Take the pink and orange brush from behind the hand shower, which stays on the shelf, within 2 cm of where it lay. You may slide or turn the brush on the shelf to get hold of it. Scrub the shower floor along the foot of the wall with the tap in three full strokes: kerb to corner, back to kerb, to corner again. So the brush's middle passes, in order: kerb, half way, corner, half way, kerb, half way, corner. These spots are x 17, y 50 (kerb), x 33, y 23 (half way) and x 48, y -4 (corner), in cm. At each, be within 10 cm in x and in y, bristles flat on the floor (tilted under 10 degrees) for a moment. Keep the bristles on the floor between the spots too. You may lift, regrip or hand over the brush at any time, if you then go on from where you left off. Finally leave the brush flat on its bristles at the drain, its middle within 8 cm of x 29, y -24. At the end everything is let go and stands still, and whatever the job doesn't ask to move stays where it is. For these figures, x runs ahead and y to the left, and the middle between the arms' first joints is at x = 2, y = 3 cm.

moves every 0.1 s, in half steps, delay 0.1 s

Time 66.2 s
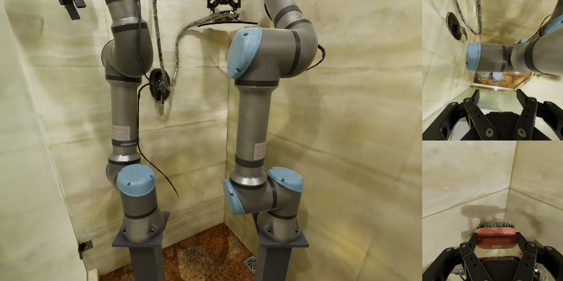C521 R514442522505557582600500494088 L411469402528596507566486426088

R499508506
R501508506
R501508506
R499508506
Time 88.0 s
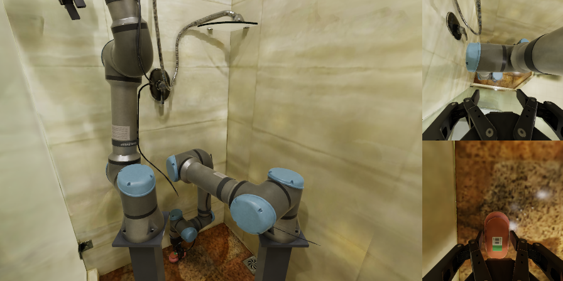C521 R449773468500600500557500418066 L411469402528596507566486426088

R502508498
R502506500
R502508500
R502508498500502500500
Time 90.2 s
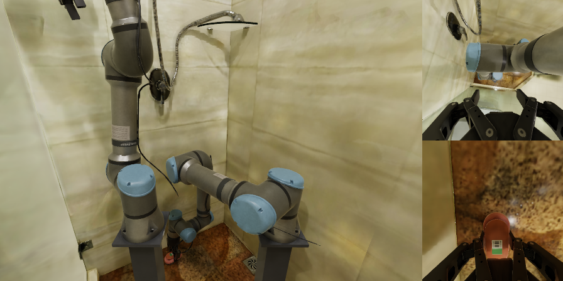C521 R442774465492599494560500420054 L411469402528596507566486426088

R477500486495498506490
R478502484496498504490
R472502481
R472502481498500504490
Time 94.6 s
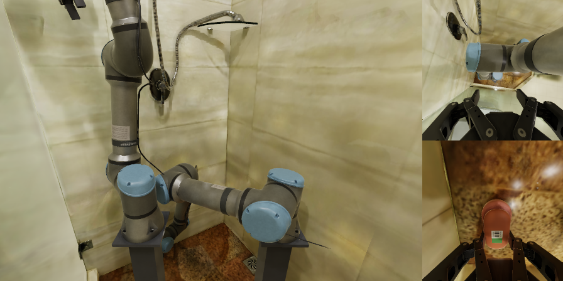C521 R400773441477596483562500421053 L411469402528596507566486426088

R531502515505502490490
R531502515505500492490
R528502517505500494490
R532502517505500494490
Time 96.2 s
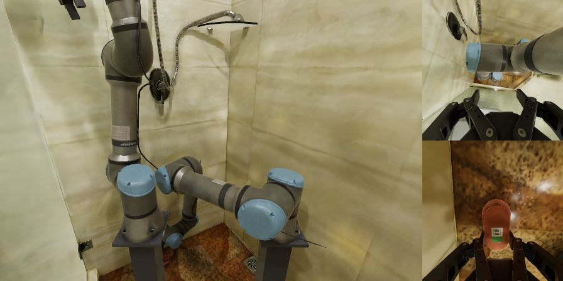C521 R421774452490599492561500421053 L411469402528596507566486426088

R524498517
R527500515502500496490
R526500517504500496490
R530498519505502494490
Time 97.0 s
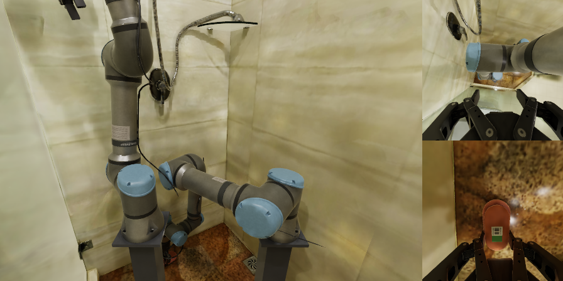C521 R431774458495600495561500421053 L411469402528596507566486426088

R526498517502500496490
R526498517502500496490
R526498519502500496490
R528500517504500496490
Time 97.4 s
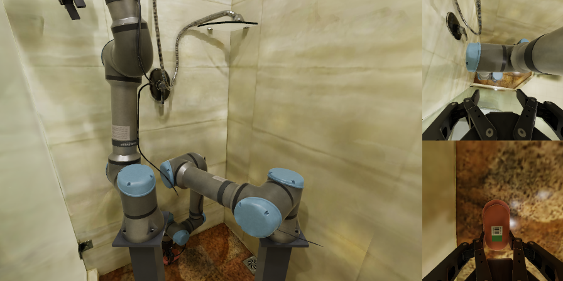C521 R436774461497600497561500421053 L411469402528596507566486426088

R528498517
R528498517504500496490
R532500517502500496490
R530500519505500494490
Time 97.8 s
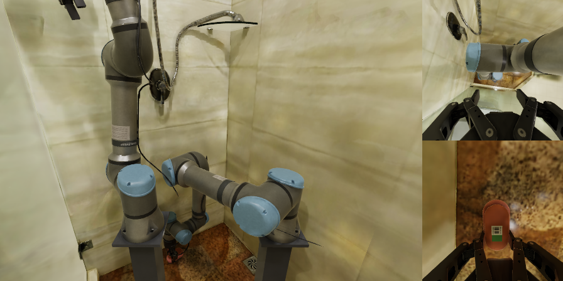C521 R441774464499600499561500421053 L411469402528596507566486426088

R526498517
R525498515502502496490
R526498517502502496490
R528498519
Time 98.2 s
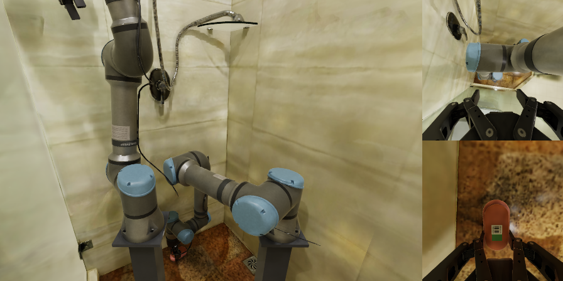C521 R446774467502600501561500421053 L411469402528596507566486426088

R530498519504500496490
R530498519502500496490
R530500519505500494490
R530500517
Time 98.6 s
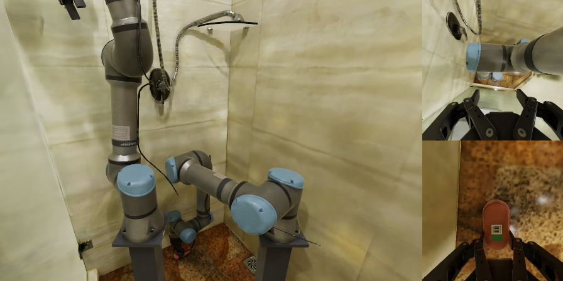C521 R451774470504600503561500421053 L411469402528596507566486426088

R527500515
R529500513502502496490
R527500513
R531502515503502494490
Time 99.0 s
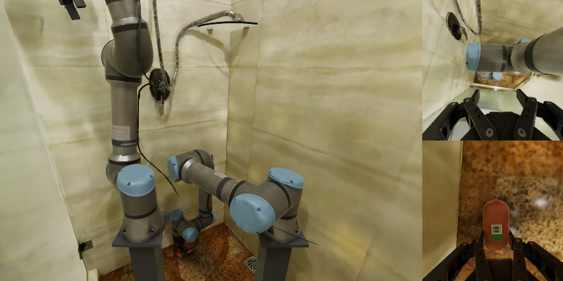C521 R456774473506600505561500420053 L411469402528596507566486426088

R531502515502502496490
R533502515503502494490
R533502513502502496490
R533502513502502496490
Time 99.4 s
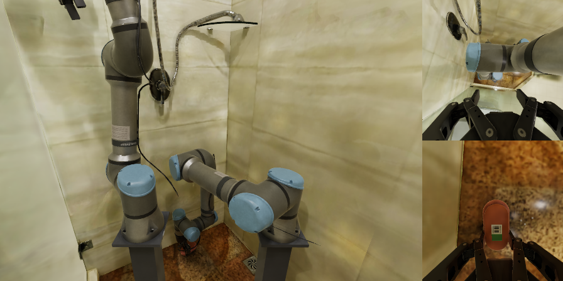C521 R461774476509599507560500420053 L411469402528596507566486426088

R529502511502502496490
R529502513502502496490
R531502513503502494490
R535502514503504494490
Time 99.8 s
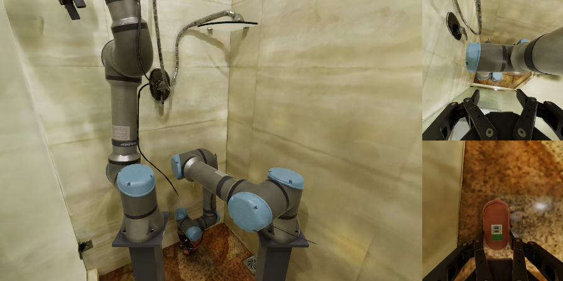C521 R466774479511599509559500419053 L411469402528596507566486426088

R533502513503504494490
R533504513
R533504513502502496490
R533504511
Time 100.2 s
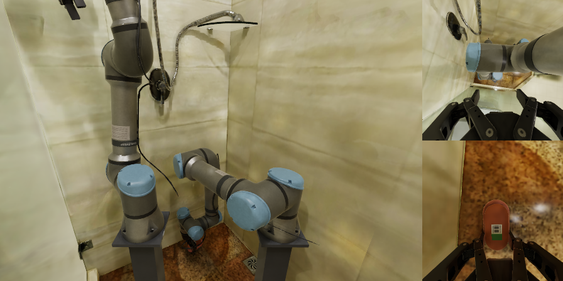C521 R471774482514598510557500418053 L411469402528596507566486426088

R529502511502502496490
R529502511502502496490
R531502511503502494490
R533502513503502494490
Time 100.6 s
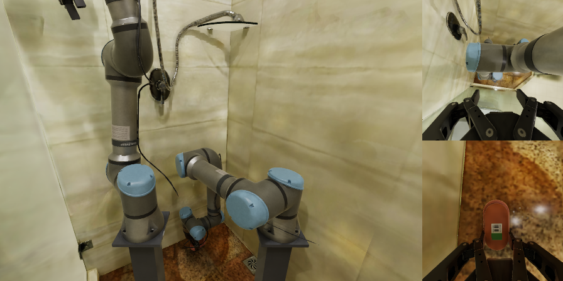C521 R476774485516598512556501417053 L411469402528596507566486426088

R533502513
R533502513502502496490
R533502511502504496490
R533502513503504494490
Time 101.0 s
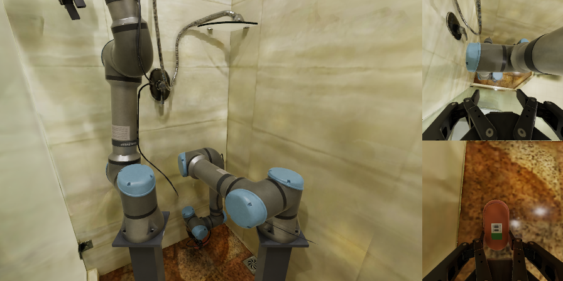C521 R481774488519597513556500417053 L411469402528596507566486426088

R529504511
R529504511500502496490
R529502513502502496490
R533502515503502494490
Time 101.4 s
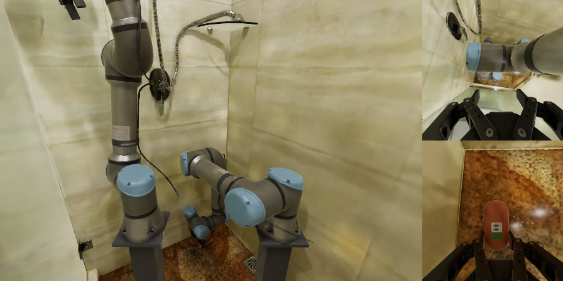C521 R486774490522597514554500416053 L411469402528596507566486426088

R533502515503502494490
R533504513
R533502513502502496490
R531502513502502496490
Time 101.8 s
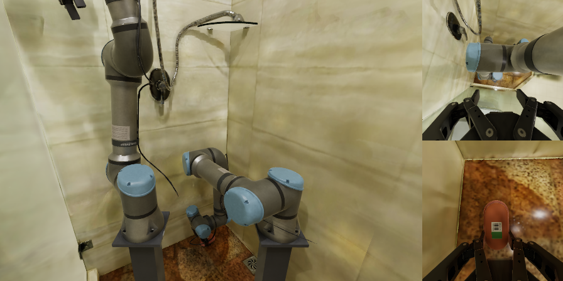C521 R491774493525596515553500415053 L411469402528596507566486426088

R529502511503504494490
R525502509
R523502510502502496490
R523502508
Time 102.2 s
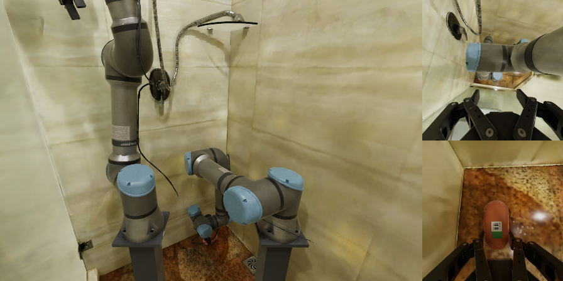C521 R496774496527595517552500414053 L411469402528596507566486426088

R521502506500502496490
R519502506
R518502504
R515502508502500498490
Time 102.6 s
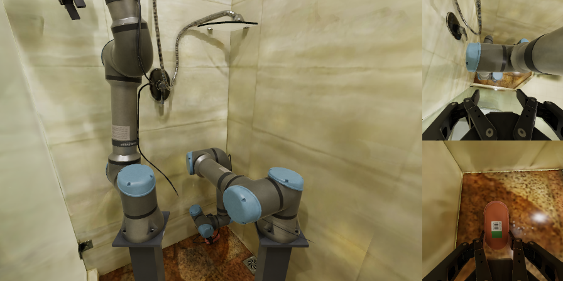C521 R499774497529594517551500414053 L411469402528596507566486426088

R514502505
R514502503
R512502503500502498490
R512502501
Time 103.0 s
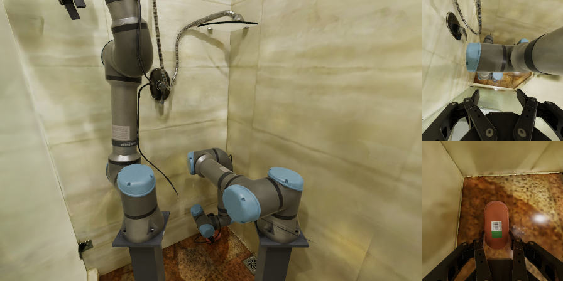C521 R501774499530594518551500414053 L411469402528596507566486426088

R510502501
R508502501
R508502501
R508502501
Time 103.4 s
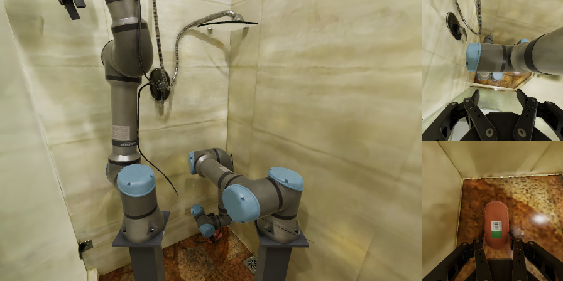C521 R503774500531593518550500414053 L411469402528596507566486426088

R508502501500502498490
R508502499
R508502499
R506502499
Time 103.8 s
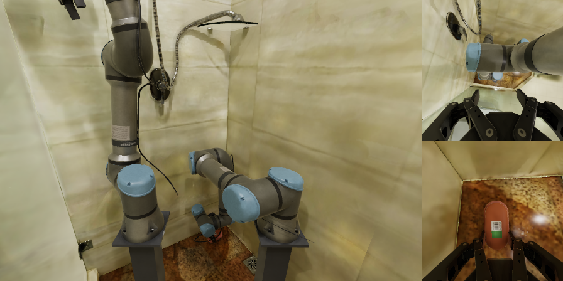C521 R504774500531593518550500413053 L411469402528596507566486426088

R508502501
R508502501
R508502501500500498490
R506502499
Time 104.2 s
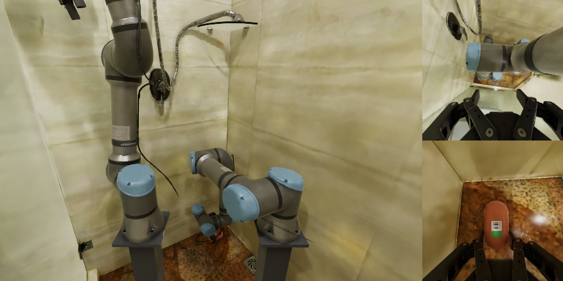C521 R505774501532593518550500413053 L411469402528596507566486426088

R506502499
R504502498
R504502498
R504502498
R502502498
R502502498
hold
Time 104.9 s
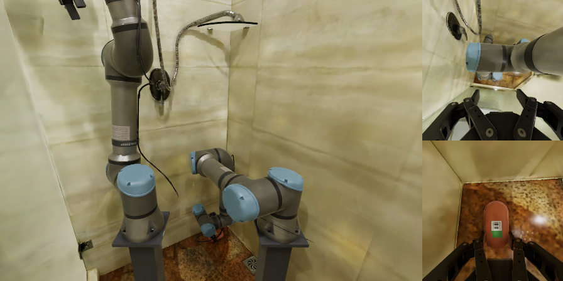C521 R506774501532593518550500413053 L411469402528596507566486426088

R500502496
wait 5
R491502491498500504490
R479502486495498508490
R468502481495498510490
R468498483495498510490
R467496485495498510490
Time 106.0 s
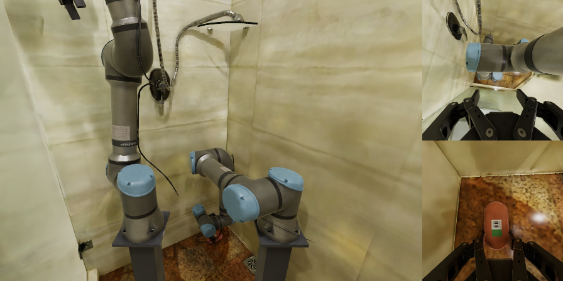C521 R502775498529594516550500414053 L411469402528596507566486426088

R467496487493498511490
R467496487495498512490
R471496489495498510490
R471496489497498506490
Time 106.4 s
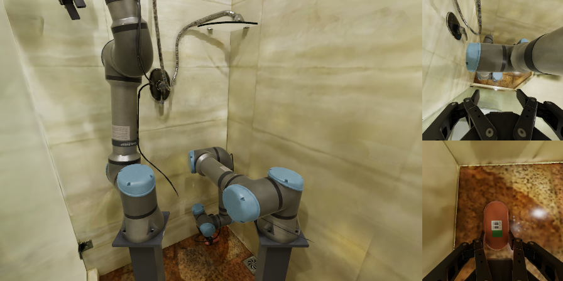C521 R497775495522597513551499414053 L411469402528596507566486426088

R469496489497498506490
R467496489
R467496489497498506490
R467496489498496504490
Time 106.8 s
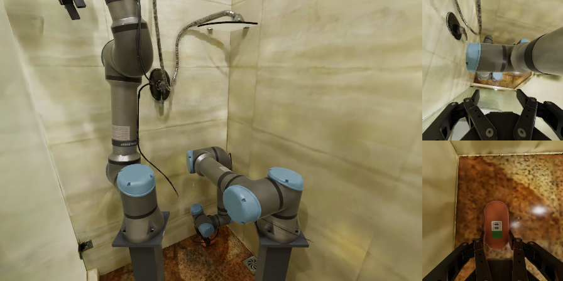C521 R492775492519598511552499415053 L411469402528596507566486426088

R467496489497496506490
R467496489
R471496491500498504490
R471496489500498504490
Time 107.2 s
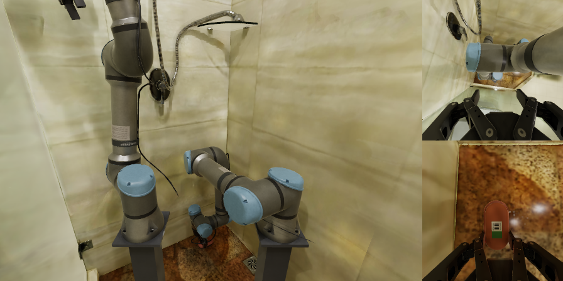C521 R487775489517598510554499416053 L411469402528596507566486426088

R469496489497498506490
R467496487497498506490
R467496489497498506490
R467496489
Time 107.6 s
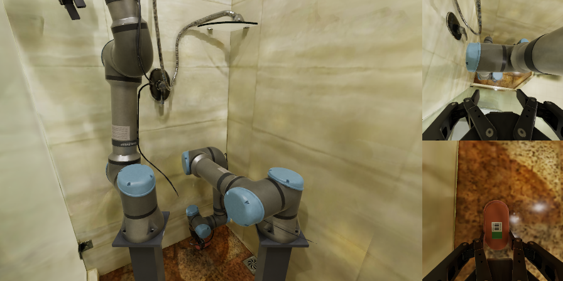C521 R482775487514599508555499416053 L411469402528596507566486426088

R465496488497498506490
R465496488498498504490
R471496491497498506490
R471496491498498504490
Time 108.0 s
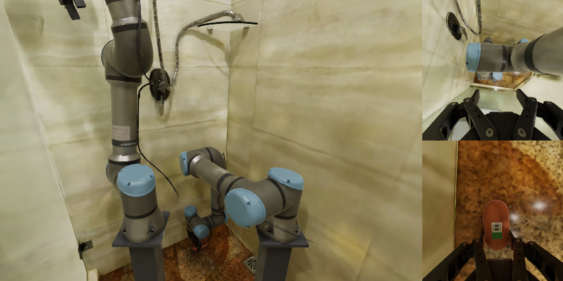C521 R477775484511599507556499417053 L411469402528596507566486426088

R471496489497498506490
R467496487
R465496486500498504490
R465496488498496504490
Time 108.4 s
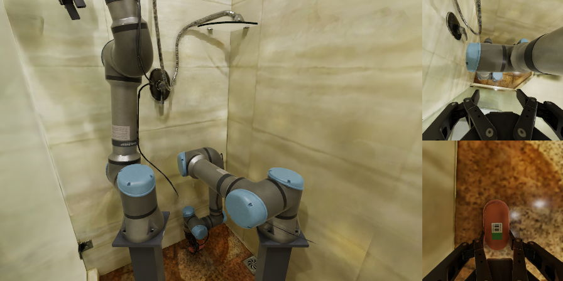C521 R472775481509599505557499418053 L411469402528596507566486426088

R465494488497496506490
R467494489497498506490
R471494489
R471496491498498504490
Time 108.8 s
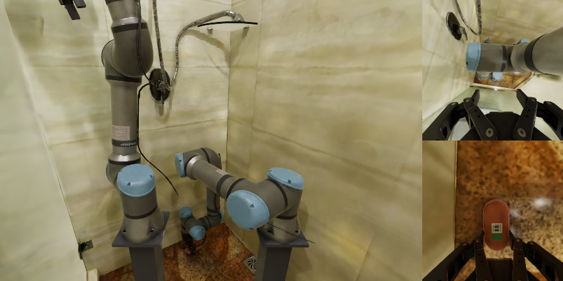C521 R467774478506600504558499419053 L411469402528596507566486426088

R469496491497498506490
R465496488497496506490
R465494486497498506490
R465496488
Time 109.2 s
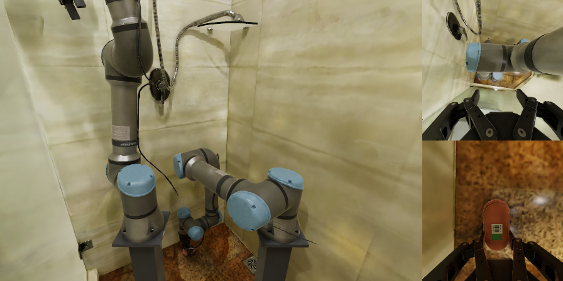C521 R462774475503600502559499420053 L411469402528596507566486426088

R465496488497498506490
R465496488
R471496489498498504490
R471496489498498504490
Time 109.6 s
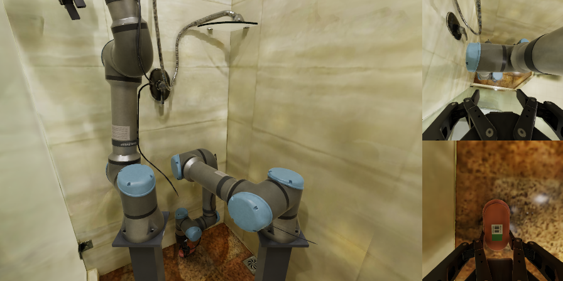C521 R457774472501600500560500420053 L411469402528596507566486426088

R469496489
R465494486497500506490
R465496488
R467496489497500506490
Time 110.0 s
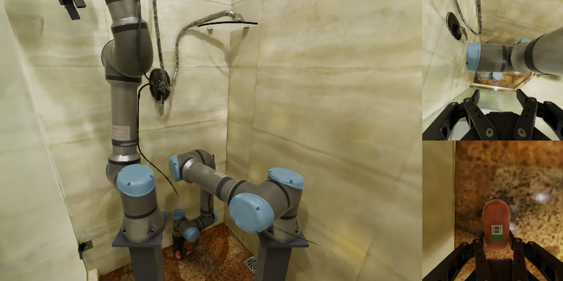C521 R452774469499600498561499421053 L411469402528596507566486426088

R465496488497498506490
R467496485497498506490
R471496487
R471498487498500504490
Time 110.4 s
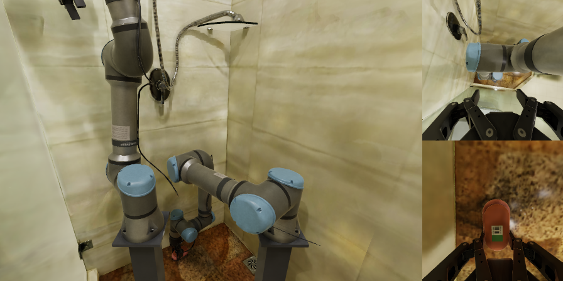C521 R447774467496600497561500421053 L411469402528596507566486426088

R471498487
R467498485495500506490
R470498483
R469498485495500506490
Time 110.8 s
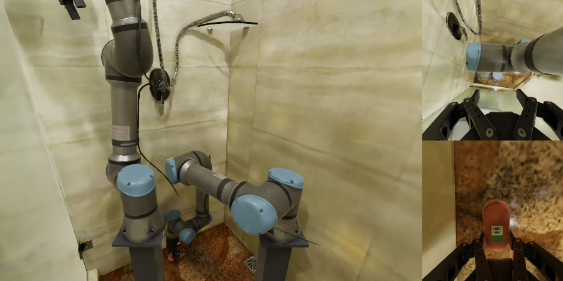C521 R442774464494600495561500421053 L411469402528596507566486426088

R470498483
R470500483497500506490
R471500485
R471500487498500504490
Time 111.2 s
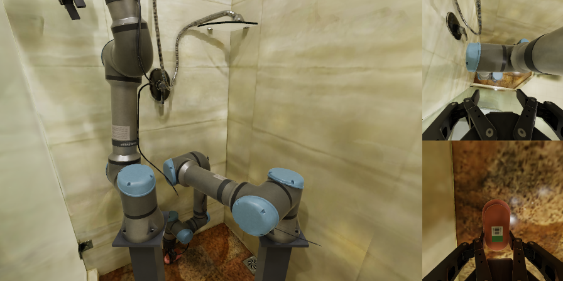C521 R437774461491599493561500421053 L411469402528596507566486426088

R471498485496500504490
R470498483496500504490
R470498483498500504490
R470500483498500504490
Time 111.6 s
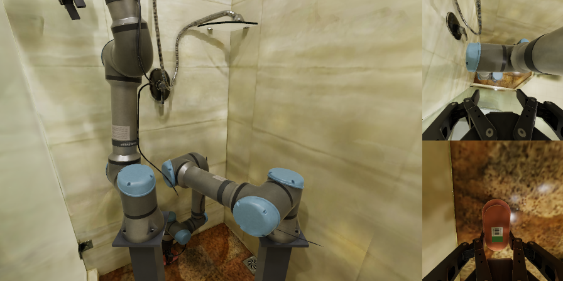C521 R432774459489599491561500421053 L411469402528596507566486426088

R470500483497500506490
R470500483495500506490
R473498485
R473498485498500504490
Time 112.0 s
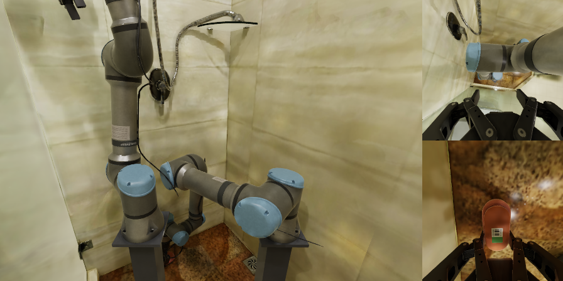C521 R427774456486598489561500421053 L411469402528596507566486426088

R471498485498500504490
R467498485
R468498483496500504490
R470500483
